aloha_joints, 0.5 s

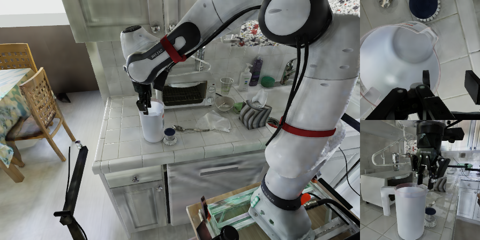R joints 14 10 25 -116 -12 127 -17, 480 343 429, 8 -6 -100, -88 46 -10, 42. Camera -216 437 925, 73 -26 -63, -34 -94 0
[0.241, 0.180, 0.428, -2.021, -0.215, 2.221, -0.305, 0.50]

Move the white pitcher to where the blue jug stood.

[0.244, 0.235, 0.415, -2.049, -0.252, 2.317, -0.280, 0.50]
